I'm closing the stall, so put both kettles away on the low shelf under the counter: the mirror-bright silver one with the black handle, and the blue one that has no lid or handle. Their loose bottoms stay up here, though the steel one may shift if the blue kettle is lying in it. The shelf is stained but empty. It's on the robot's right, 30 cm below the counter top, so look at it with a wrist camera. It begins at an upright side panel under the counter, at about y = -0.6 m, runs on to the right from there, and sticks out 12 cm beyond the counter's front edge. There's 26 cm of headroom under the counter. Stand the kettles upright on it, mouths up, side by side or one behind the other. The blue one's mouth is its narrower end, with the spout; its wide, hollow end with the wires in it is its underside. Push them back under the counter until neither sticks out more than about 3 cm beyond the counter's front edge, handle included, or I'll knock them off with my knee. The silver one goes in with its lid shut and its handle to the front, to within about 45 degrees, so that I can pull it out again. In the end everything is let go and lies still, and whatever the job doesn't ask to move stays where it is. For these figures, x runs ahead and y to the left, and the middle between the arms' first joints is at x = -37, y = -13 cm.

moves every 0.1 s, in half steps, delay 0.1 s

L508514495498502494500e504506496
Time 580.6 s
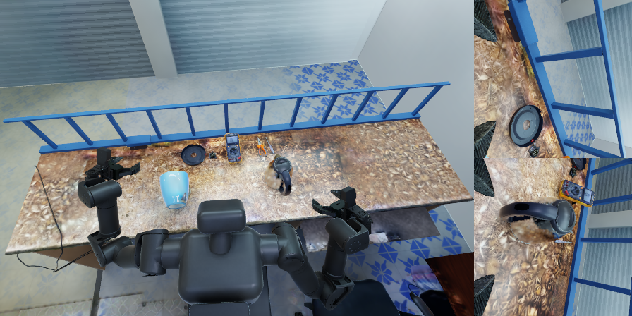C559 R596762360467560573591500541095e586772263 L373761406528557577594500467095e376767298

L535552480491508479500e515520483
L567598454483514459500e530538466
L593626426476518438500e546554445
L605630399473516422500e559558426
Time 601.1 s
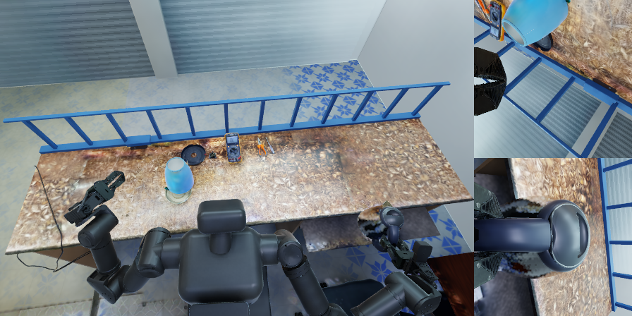C559 R672780316508560579600500490033e587748236 L374739375520547586444433550000e384774269

R532586506508512505490e501530520
R535628510510516507490e502546532
R535660514510520507490e501554542
R521682521508520507490e501560552
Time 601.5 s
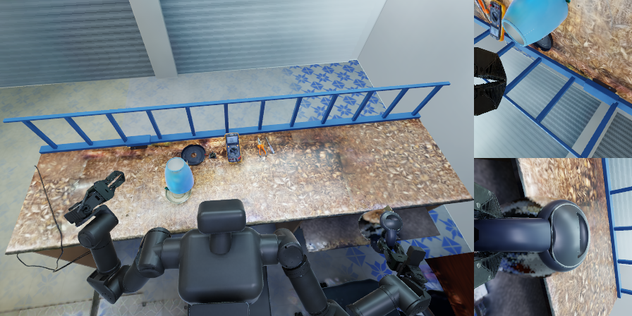C559 R680803317517556581598502479033e587755242 L374739375520547586444433550000e384774269

R504694524504520506490e498560558
R488692527502518504490e498558562
R474678526500516502490e496552562
R466654524496514500490e494544558
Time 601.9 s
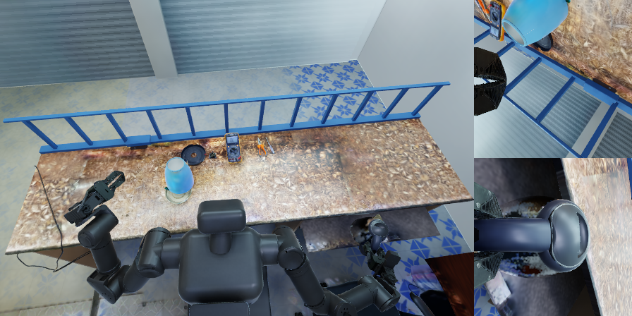C559 R679842320527556578594503465033e586765252 L374739375520547586444433550000e384774269

R466620522496510498490e495536550
R471584518496506498490e497526540
R481548513e498514526
R493516512e501506512
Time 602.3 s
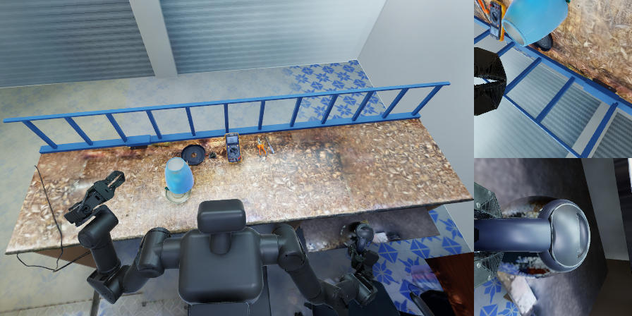C559 R674861322532558574591501460033e586771260 L374739375520547586444433550000e384774269

R499500508
R502494506
R502496504
hold
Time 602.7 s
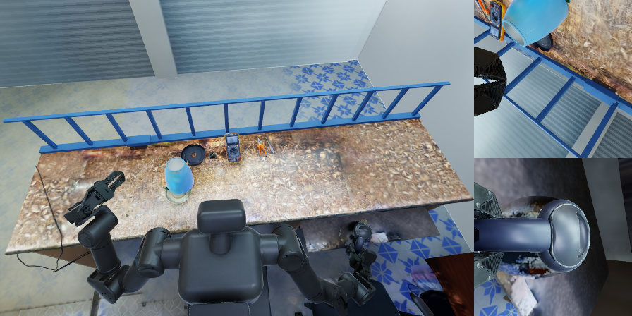C559 R674861323532558575592501460033e586771261 L374739375520547586444433550000e384774269

hold
R502496506
R500498504
R500498504
hold
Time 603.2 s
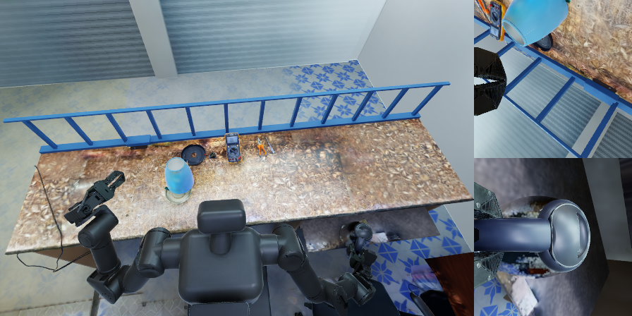C559 R674861323532558575592500460033e586771261 L374739375520547586444433550000e384774269

hold
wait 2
R497502512
R496504524
R494504530
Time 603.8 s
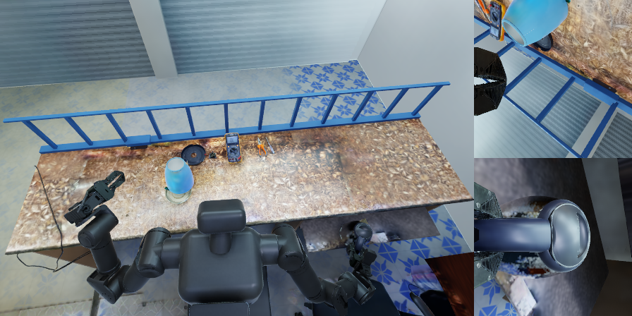C559 R674861325533558575592500460033e586772262 L374739375520547586444433550000e384774269

R494506530
R494506528
R494506528
R496504528
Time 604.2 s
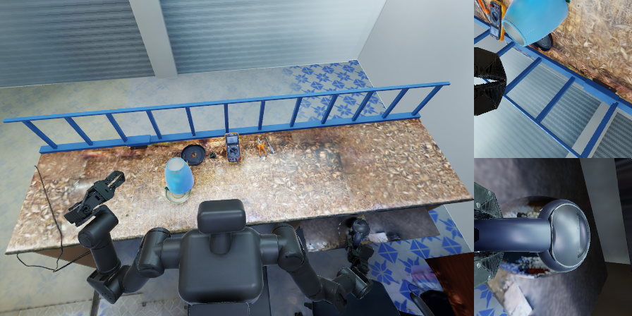C559 R673862331533558575592501460033e586773263 L374739375520547586444433550000e384774269

R496504530
R496504530
R496504530
R496504530
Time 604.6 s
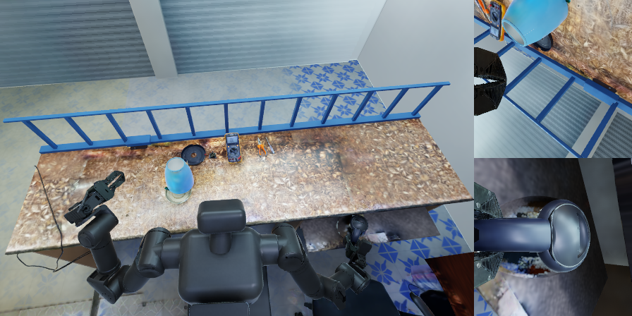C559 R672863336533558575592501460033e586773265 L374739375520547586444433550000e384774269

R496502530
R496502530
R496502530
R496504528
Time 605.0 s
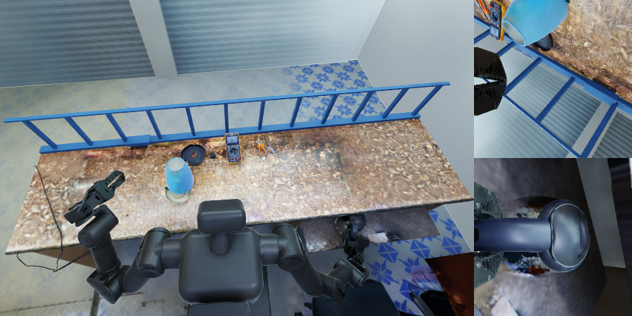C559 R671864342533558575591501460033e586774268 L374739375520547586444433550000e384774269

R496502528
R496504528
R496504530
R496502532
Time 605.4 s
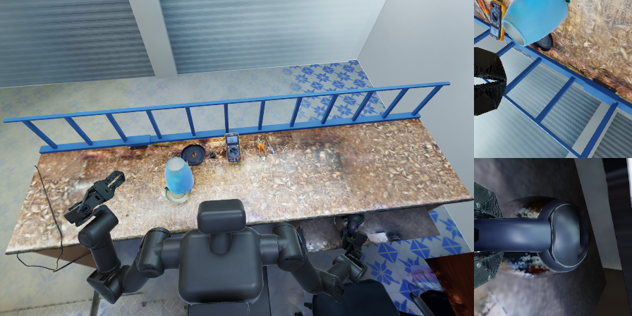C559 R670864348532558575592501460033e586775270 L374739375520547586444433550000e384774269

R499502520
R497502520
R496502526
R496502532
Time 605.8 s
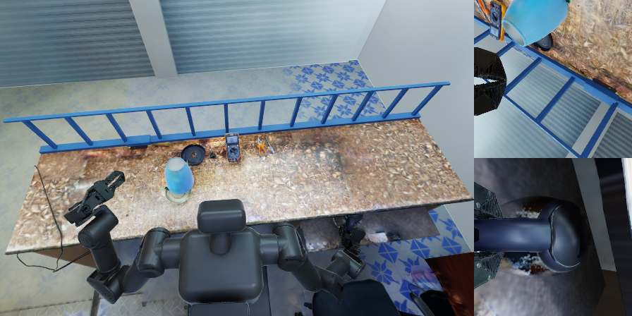C559 R670865352533558575591501460033e586776273 L374739375520547586444433550000e384774269

R496500532
R498500530
R496504528
R496502530
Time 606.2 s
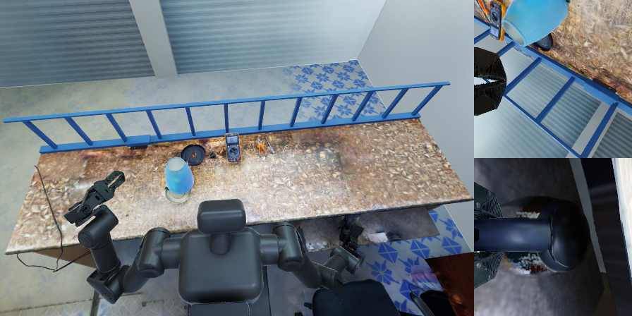C559 R669865358532558575592501460033e586776276 L374739375520547586444433550000e384774269

R496502526
R496502524
R498504526
R498504528
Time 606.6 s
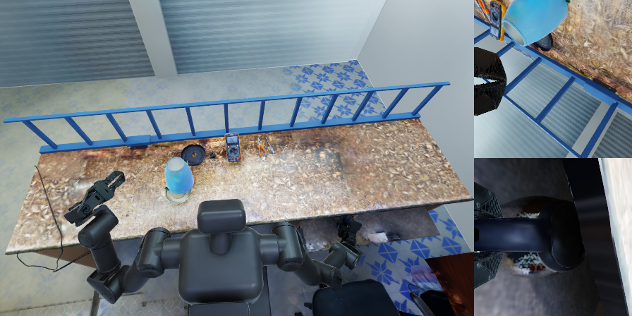C559 R668865364532558575592501460033e586777280 L374739375520547586444433550000e384774269

R498508526
R499512522
R499512520
R499510522
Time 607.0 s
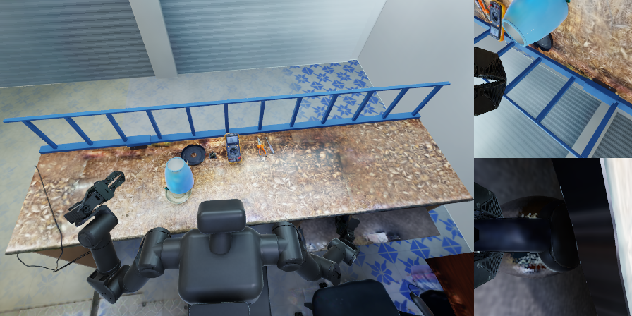C559 R667867368532558575592501460033e587777285 L374739375520547586444433550000e384774269

R499510522
R497512522
R499506514
R498506504
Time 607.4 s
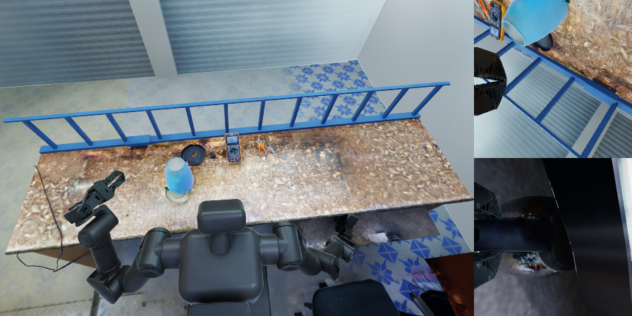C559 R667869372533557575592501460033e588777290 L374739375520547586444433550000e384774269

R498506498498500500523
R498506496498500500523
R496506496498500500520
R495510492498500500509
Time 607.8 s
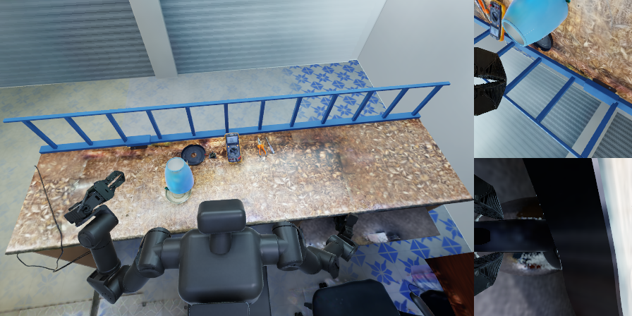C559 R668868373533557575592500460052e588776291 L374739375520547586444433550000e384774269

R495512492
R497510492
R496504500
hold
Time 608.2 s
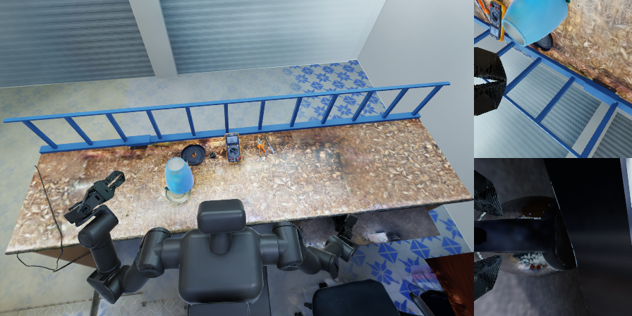C559 R667869371533557575592500460054e587777289 L374739375520547586444433550000e384774269

R491488481
R484472465
R482470445
R482472441
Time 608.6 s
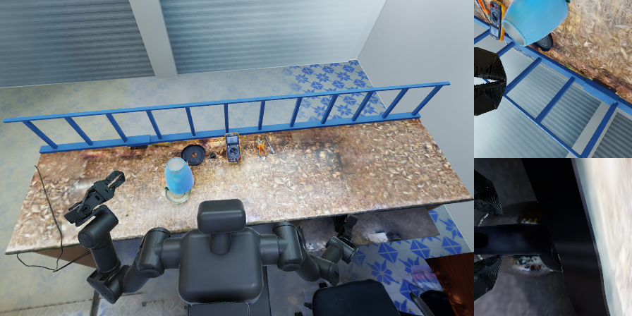C559 R665864368533557575592500460054e584777279 L374739375520547586444433550000e384774269

R484470443
R484468443
R486458433
R489446423
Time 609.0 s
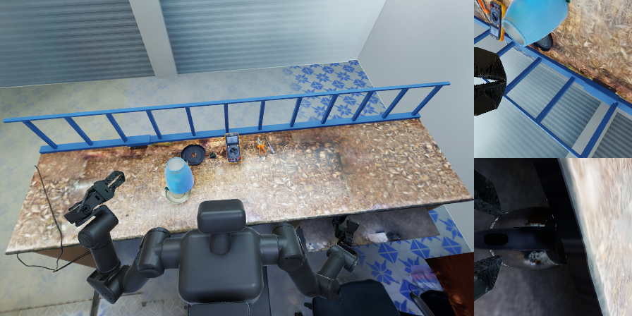C559 R661857358532557576592501460054e580775262 L374739375520547586444433550000e384774269

R494438413
R494436409
R493430417
R493424427e489438421
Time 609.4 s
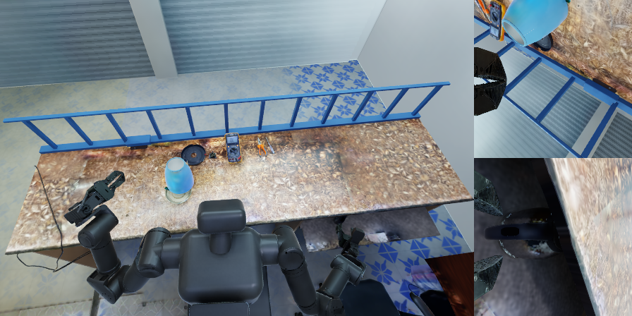C559 R659843342533557575592501460054e576767246 L374739375520547586444433550000e384774269

R491412449e497434430
R491410461
R489400481
R489396489
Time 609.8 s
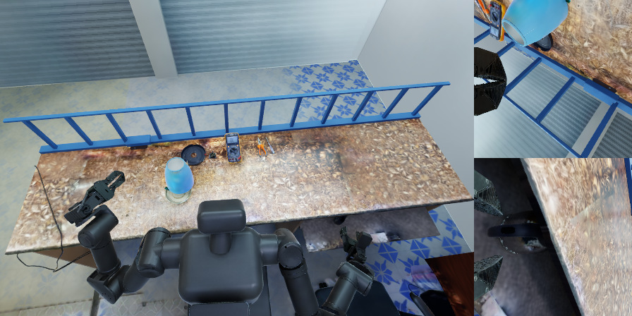C559 R656825336533557575591501460054e575756234 L374739375520547586444433550000e384774269

R486392495e506436462
R488394497e508432464
R494440494
R500480496
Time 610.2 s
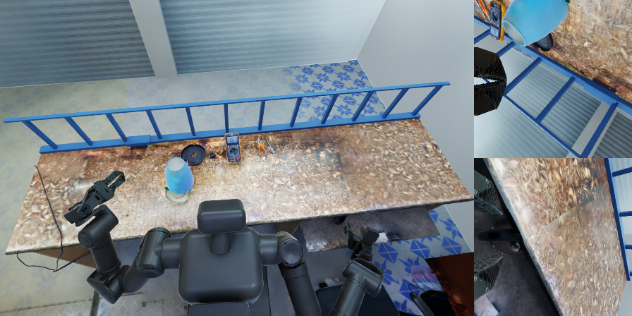C559 R653806336533557575592500460054e575747228 L374739375520547586444433550000e384774269

hold
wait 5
R497490514500496500500e512494503
R478468555500484498500e533486512
R449438609500468496500e562476526
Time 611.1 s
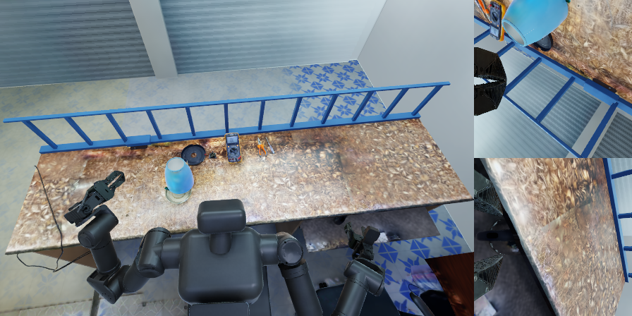C559 R652804339530558576593500463054e579743229 L374739375520547586444433550000e384774269

R408416650502454494500e587464542
R362406671502442494500e600454559
R317414668498432494500e607448577
R278426648494426494500e606444595
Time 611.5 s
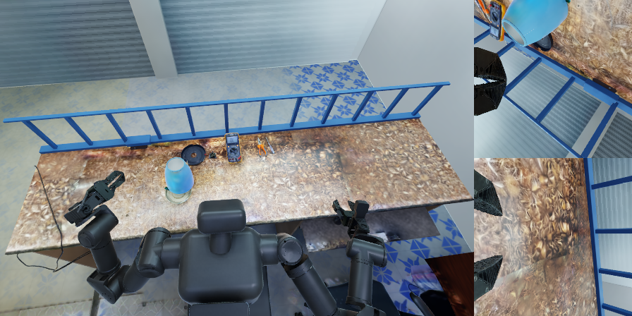C559 R626786371501556583600498501054e596736240 L374739375520547586444433550000e384774269

R250444610490424495500e595442608
R245462567488426495500e581446614
R262480526486432495500e563452610
R296492497486440497500e545460601
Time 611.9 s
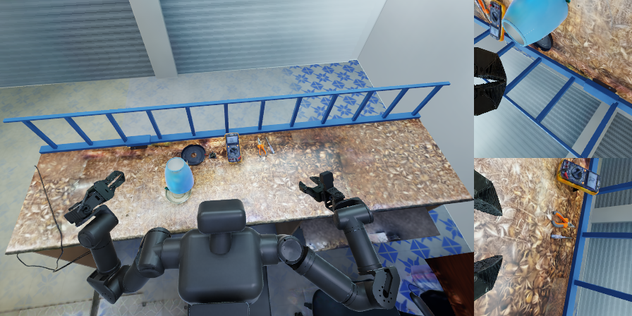C559 R576778386463563568587498549054e612726259 L374739375520547586444433550000e384774269

R345498482490454497500e529472580
R409500482494472498500e515484549
R464500492496488498500e507492520
R492500499
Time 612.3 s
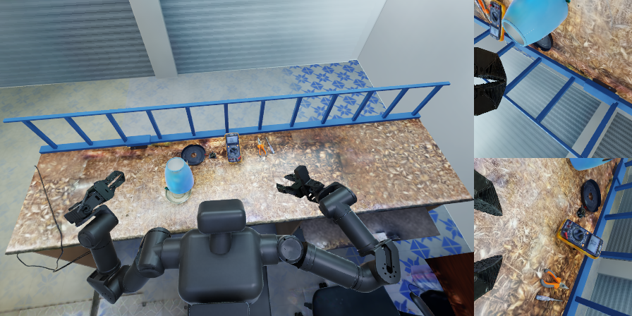C559 R555778383450567555574500567054e617722271 L374739375520547586444433550000e384774269

hold
hold
hold
R498500504e500500502
R493498512e503496514
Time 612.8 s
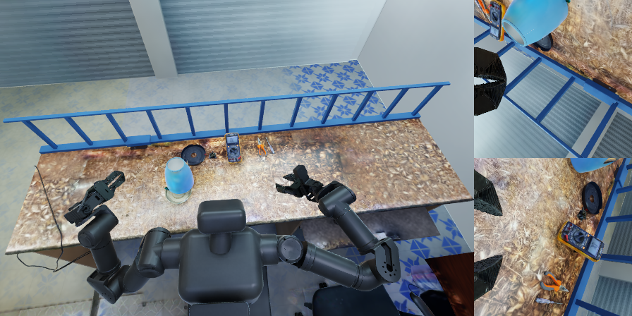C559 R554778383450567555574500567054e617721273 L374739375520547586444433550000e384774269

R484496523500498502500e508490533
R476494534500494502500e511484553
R465496544498492502500e509480573
R451494551498492502500e508476591
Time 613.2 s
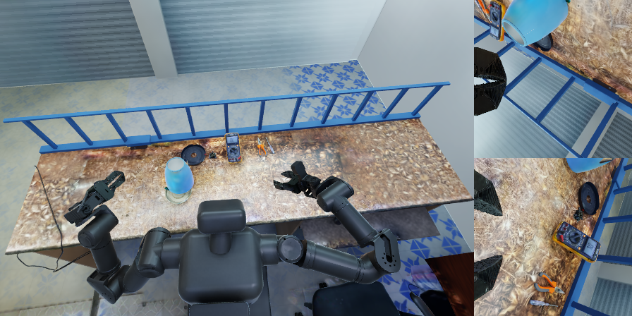C559 R550777390448567553572502569054e618718283 L374739375520547586444433550000e384774269

R434492558496492502500e501476604
R418494561496490504500e492478620
R401492566496488504500e482480627
R384496562494488506500e467482634
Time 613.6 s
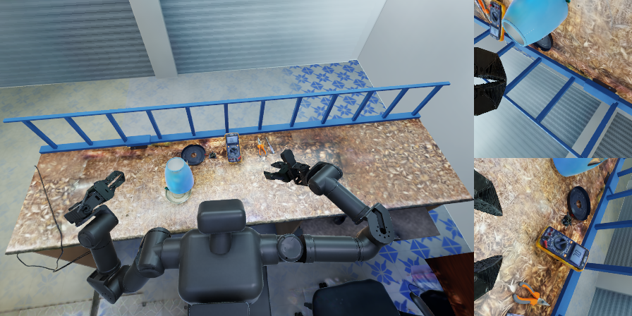C559 R535775403443567548569506572054e616714305 L374739375520547586444433550000e384774269

R364494559493488508500e453486637
R348494550493488508500e439492634
R333496539491488509500e425498631
R320498524489488511500e412502624
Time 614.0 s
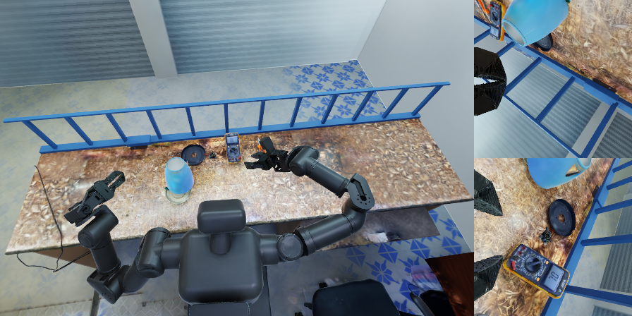C559 R506773413436566541563514576054e605712331 L374739375520547586444433550000e384774269

R315498510489490511500e400508614
R312498494487490511500e393512601
R313500480485490511500e386516587
R318500468485490511500e385518573
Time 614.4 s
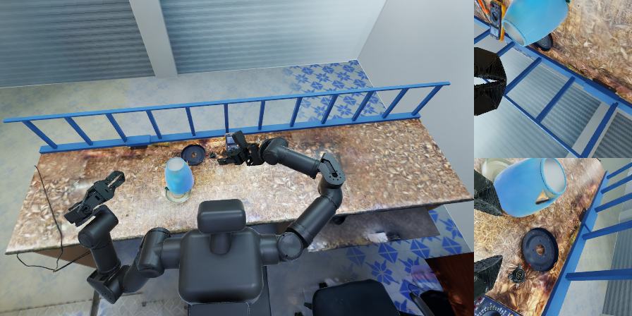C559 R469773414429564531558526577054e585714351 L374739375520547586444433550000e384774269

R329500455483492511500e388520559
R345498448483492509500e395520545
R363496447486492507500e404518532
R383496448488494505500e416516523
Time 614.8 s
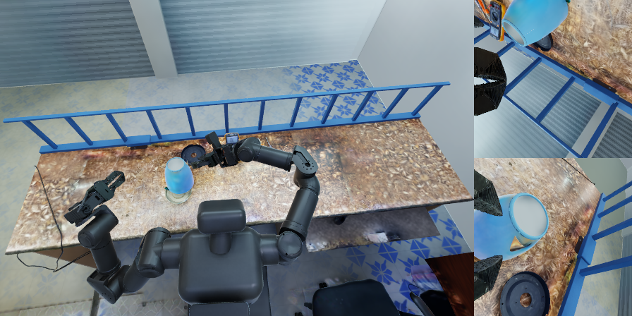C559 R438772405424562520552539576054e565717361 L374739375520547586444433550000e384774269

R405498454490496505500e433514514
R430498463492498505500e451510509
R461498479e472506504
R484500493e488502501
